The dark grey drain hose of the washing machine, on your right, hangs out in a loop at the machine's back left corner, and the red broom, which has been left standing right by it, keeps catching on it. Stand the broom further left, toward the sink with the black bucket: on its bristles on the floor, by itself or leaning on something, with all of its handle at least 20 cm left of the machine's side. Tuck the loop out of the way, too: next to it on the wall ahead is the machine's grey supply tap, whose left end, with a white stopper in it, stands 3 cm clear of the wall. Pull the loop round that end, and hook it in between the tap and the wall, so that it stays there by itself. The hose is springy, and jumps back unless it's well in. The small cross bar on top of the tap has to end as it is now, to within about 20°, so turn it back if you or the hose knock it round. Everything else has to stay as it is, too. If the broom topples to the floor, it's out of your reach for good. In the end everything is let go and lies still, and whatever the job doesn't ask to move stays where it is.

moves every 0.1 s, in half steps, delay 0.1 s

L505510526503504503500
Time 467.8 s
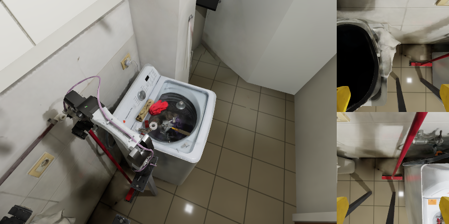C557 R400677343456589514536503593094 L362676240459590516534499594094

L510522552506508508500
L517536587510514513500
L519536607515516520500
L513534619518516527500
L507534624522512530500
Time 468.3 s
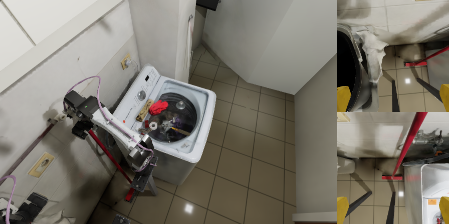C557 R400677343456589514536503593094 L367685255460588525545495589094

L500534627524510529494
L496530629525510531494
L494528630527510532494
L496526633528510534500
L496522633530510533500
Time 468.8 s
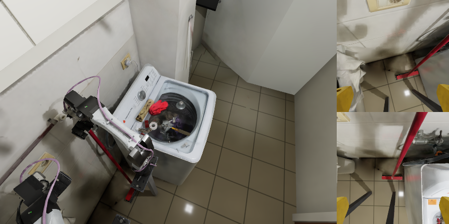C557 R400677343456589514536503593094 L372698280456580540559493580088

L494520638530510533500
L494526640529510531500
L497528641529512531500
L497524641531512530494
L498520643533514531494
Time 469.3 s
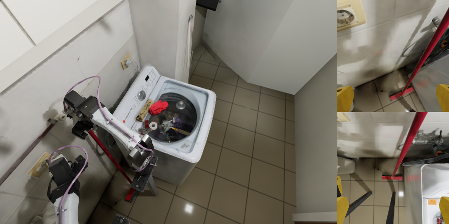C557 R400677343456589514536503593094 L377710306452569555571493570086

L496516644533514529495
L494516645532514527500
L492514646530514528500
L490508651530514528500
L489494647532514527500
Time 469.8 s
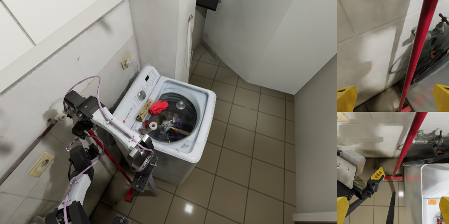C557 R400677343456589514536503593094 L378724332453558567579495561080

L489486638531512526500
L490480605525508522500
L494478579521506517500
L494474546515504513500
L494476527511502510500
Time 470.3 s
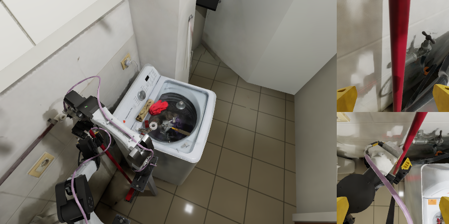C557 R400677343456589514536503593094 L377728352454546576584496554080

L497480517508500508500
L497486512505500507500
L499488512505500507500
L499488512505500507500
L498490510
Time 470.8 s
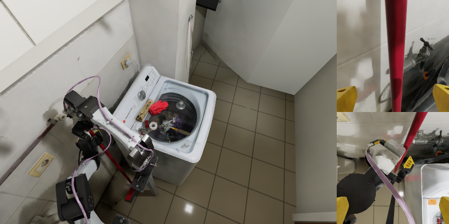C557 R400677343456589514536503593094 L377726354453542577584496553080

L499494507
hold
hold
hold
hold
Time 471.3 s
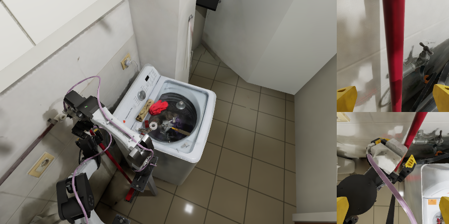C557 R400677343456589514536503593094 L377725355452540578584497553080

L493510514497500499493
L484516529499500498493
L474526544497500499491
L467536550497500497494
L464538551495500498492
L465538550495502498495
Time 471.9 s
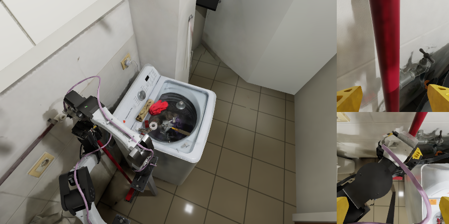C557 R400677343456589514536503593094 L374727363452538579585497553069

L470534535494502496495
L472530521494500496500
L483524505494500496500
L488518497494502496500
L492516492494502496500
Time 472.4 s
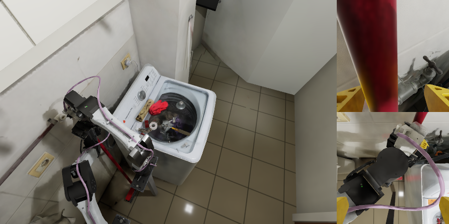C557 R400677343456589514536503593094 L370731372451538578584498554062

L492514492494502496500
L492514492494502496500
L492514492496502495500
L492510492
L496508495
L499506498
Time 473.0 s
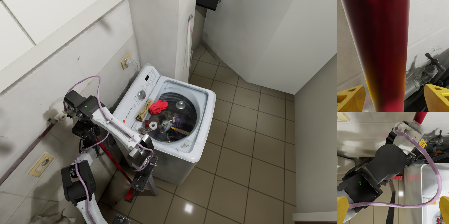C557 R400677343456589514536503593094 L368733371452540578585497553062

L502504499
hold
hold
hold
L500502500500498500460
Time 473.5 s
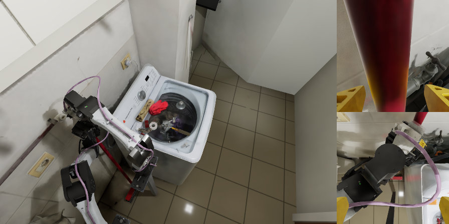C557 R400677343456589514536503593094 L368733371453541578585497553062

L500500500500498500460
L500500500500498500460
L502500499500500500475
L503500501500500500476
L503502501500500500476
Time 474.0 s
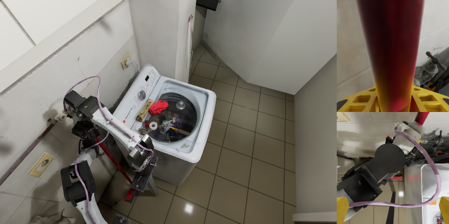C557 R400677343456589514536503593094 L368733371453541578585497553025

L512500497
L521498493501500502490
L542492481502500505490
L563486470504498509490
L589470458506498513490
L602458455506498513490
L605440451506498515490
L603424450506498515490
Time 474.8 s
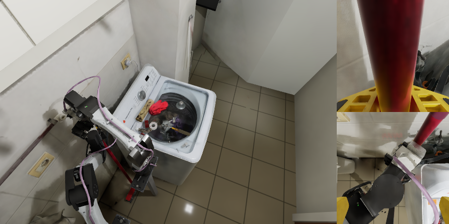C557 R400677343456589514536503593094 L379730366451536579585499553025

L586412442506496515490
L566398438509494516490
L530396430511490515490
L504392426515486515490
L483404418515486513490
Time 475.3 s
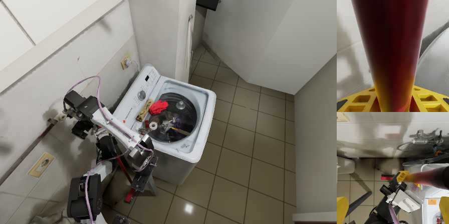C557 R401677343456589514536503593094 L399725354452536580586505550025

L479416413516486512490
R495496504 L473420405516488512490
L472422403518488512490
L468422398518486512490
L465422397521486513490
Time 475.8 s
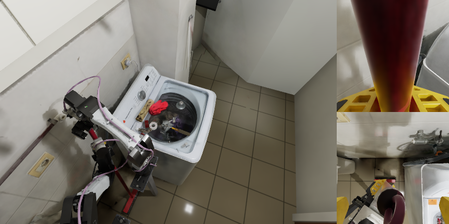C557 R400677343456589514536503593094 L398723335447537576584507555025

L469424400521486513490
L468428403521486513490
R500496524511506500500 L463438403523482512490
R497492543519512503500 L454446402525478511490
R494490562528516503500 L450466408527474508490
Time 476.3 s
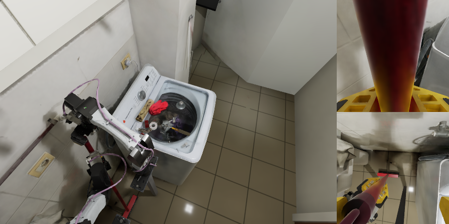C557 R401678334457590497528516595095 L398722318448538577585511552025

R492486576533520505500 L448488413528470505490
R492482585537522505500 L447508425529468500490
R492478587537524505500 L445528430525464498490
R494480586537524505500 L444534444524464496490
R497480582537524503500 L446526456527462497490
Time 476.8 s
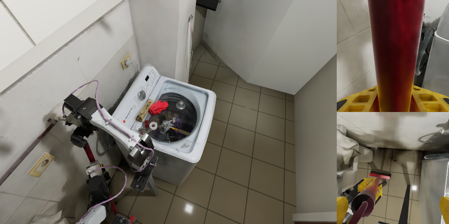C557 R401679333457590496527517595095 L397729308449536579586514549026

R499480572532520503500 L450502467530466498490
R500486524514506502500 L479496487527482497490
R498494496 L495496489521492493490
R500502485496496500500 L500496489517494490490
R501502482493496499500 L501496488514494487490
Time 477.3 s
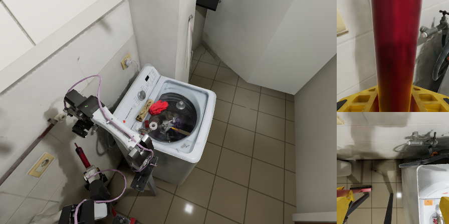C557 R400677346456588517538500593095 L390733304437528573577514562026

R502502484493496499500 L502498490514494487490
R502502486493496499500 L502498490514496487490
R502504486493498499500 L503498492513496485490
R501504488495498498500 L502498495513496485490
R501504493 L502498495511496486490
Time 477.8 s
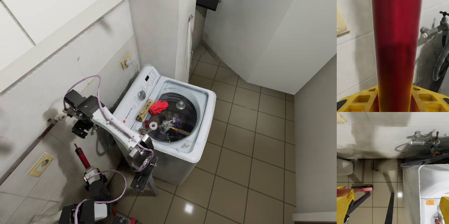C557 R400677344456589516536502593095 L390733304437527573577514562026

R501502497 L502498495511496486490
L500498496511496486490
L502500499511496486490
L501500502512498488490
L501500502510498489490
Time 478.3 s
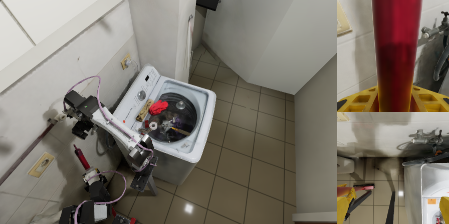C557 R401677343457589514536503593095 L390732303436527572577514563026

L502500504510498489490
L498500501510500489490
L495500498511502486490
L483500492511506486490
L480500489511514486490
L471500489511522484490
L470500491511532484490
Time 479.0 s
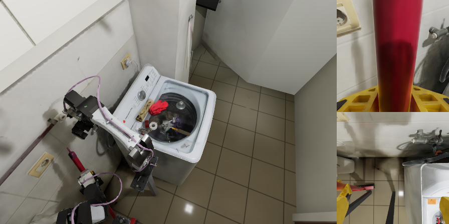C557 R400677343457589514536503593095 L384733299435527571575511565026

L462504497509540485490
L460504503508546488490
L449504514504550494490
L443506523500554500490
L440510529497554503490
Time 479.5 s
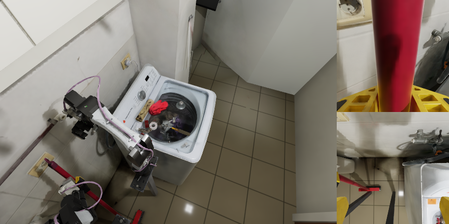C557 R400677343457589514536503593095 L369735293447530579581493558026

L439508529496552511490
L446516526493550514490
L448518525492548517490
L454518520491542519490
L459518516493536523490
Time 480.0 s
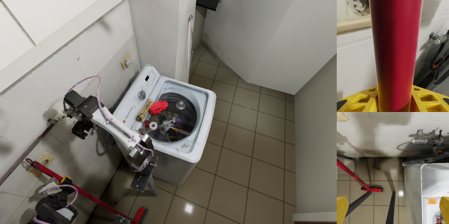C557 R400677343457589514536503593095 L352737295463531587588481544025

L477514512492532526490
L489514509492530526490
L495512509490524526490
L494512507491518528490
L493512505489514529490
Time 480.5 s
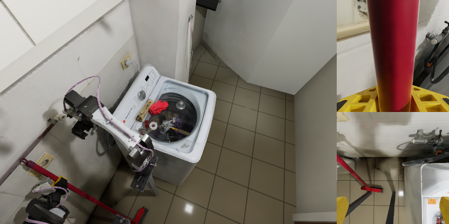C557 R400677343457589514536503593095 L347738296472530591591479535025

L493510505489512529490
L493512503489512529490
L493512503489512529490
L493510503488510527490
L491510500488506527490
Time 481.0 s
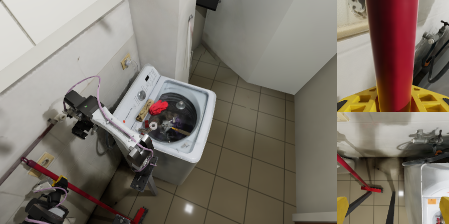C557 R400677343457589514536503593095 L348738297475529592592478532025

L490510498488504527490
L488510499488504527490
L488510499488504527490
L496504495488504527490
L506498493488504527490
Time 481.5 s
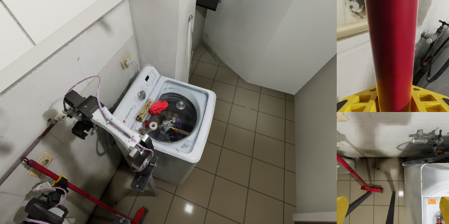C557 R400677343457589514536503593095 L348739298476529593593478530025

L509494496491502528490
L510490498491502528490
L511486504491504528490
L508482508492504527490
L506478515495504528490
L504474520495506528490
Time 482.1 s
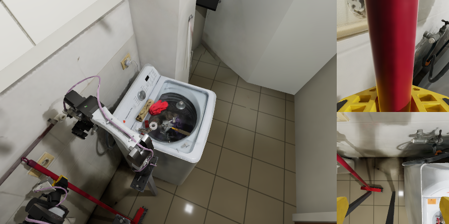C557 R401677343457589514536503593095 L348739298474530592592479533025

L499470522498506529490
L494466527500506529490
L489464529500506530490
L485460531502506530490
L481458530505506531490
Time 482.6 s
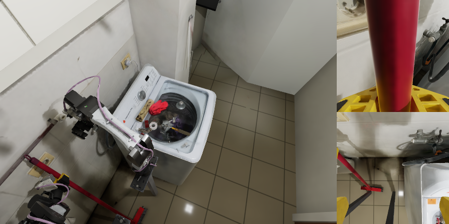C557 R401677343457589514536503593095 L349739300474532591592479533024

L476456530505504531490
L471456528506504532490
L467454525506502532490
L468452521506502532490
L468450516506500532490
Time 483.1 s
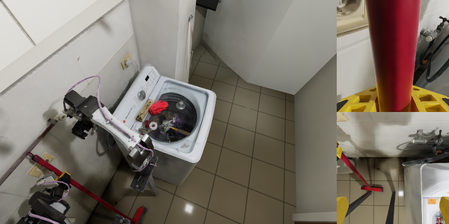C557 R400677343457589514536503593095 L349740303478532592593478530024

L468450516506500534490
L469450514506500534490
L467450515506500534490
L469450514506500534490
L470450516506500534490
L470450516506498534490
L482446508507498536490
L496442500507500536490
L513432494508500538490
L529422487509500540490
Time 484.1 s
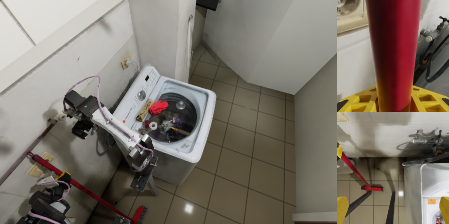C557 R400677343457589514536503593095 L349740303477532592593479531024

L537410490510504542490
L530400493511506543490
L516398502511508545490
L509400505511508545490
L504410509508508542490
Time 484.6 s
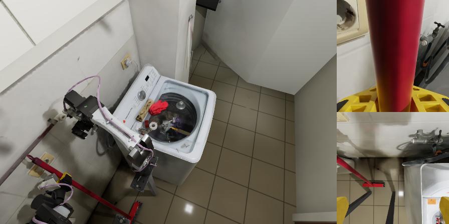C557 R400677343457589514536503593095 L354733300473529592593484533024

L504420509506508539490
L500436511505508535490
L496446511504508529490
L492454512503508527490
L490456513503508527490
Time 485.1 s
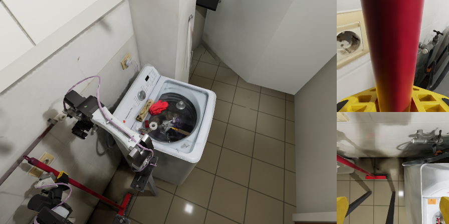C557 R400677343457589514536503593095 L353726300471524593594490532024

L491462515503508527490
L491468515503508527490
L491482515502508525490
L490494513501508526490
L494508511500508524490
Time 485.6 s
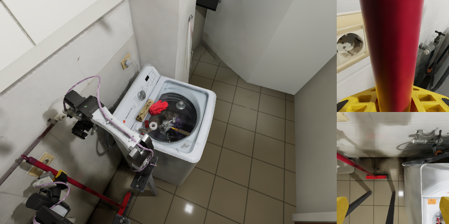C557 R400677343457589514536503593095 L351726302471524593594489532023

L500522509498508525490
L507532506495510524490
L512542501492508521490
L516546497489508520490
L520548496487508519490
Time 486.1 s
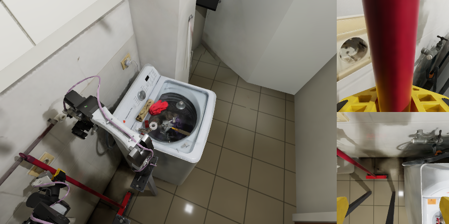C557 R400677343457589514536503593095 L348727304471519594594489532024

L522548495484508518490
L522548495482508519490
L523548492482508519490
L523548492482508519490
L523548492481508517490
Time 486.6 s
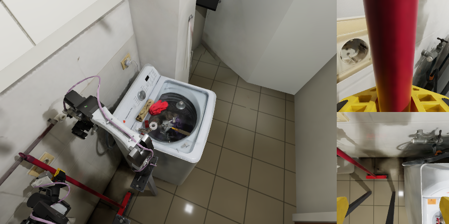C557 R400677343457589514536503593095 L347727304471517594594489532024

L524548494481508517490
L524548494481508517490
L524548494481508517490
L524550505481508517490
L523550518480506515490
L522550534480506513490
L519550544480504513490
L515548548479500512490
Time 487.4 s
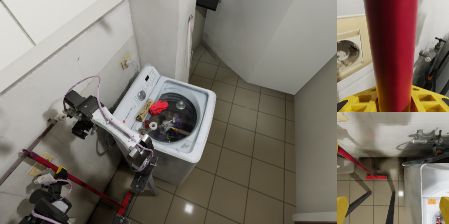C557 R400677343457589514536503593095 L349728308472518594595489530024

L512544552480498509490
L508540547482496508490
L504536544484496507490
L502530530485496506490
L502526519487496506490
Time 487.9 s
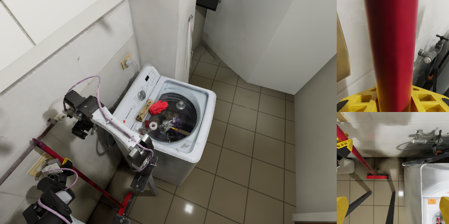C557 R400677343457589514536503593095 L350731320472522594595491530023

L503522507487498506490
L504520500489498505490
L505520498489500505490
L508518499490500507490
L508518499490502507490
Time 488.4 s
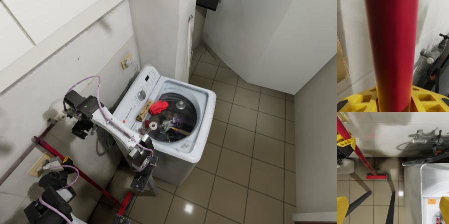C557 R400677343457589514536503593095 L349732322471523593594491532023

L508518499490502507490
L508518499492502506490
L508518499492502506490
L507516497492502506490
L507516497492502506490
L505514498492502506540
L504514498492502506540
L504508498493502505534
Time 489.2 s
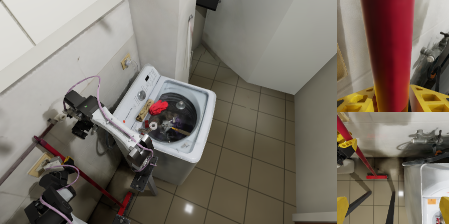C557 R400677343457589514536503593095 L350734322471526592594491532045

L496484502502502510500
L493472503506502513500
L491466504508500514500
L498456486509500516500
L502448466512500517500
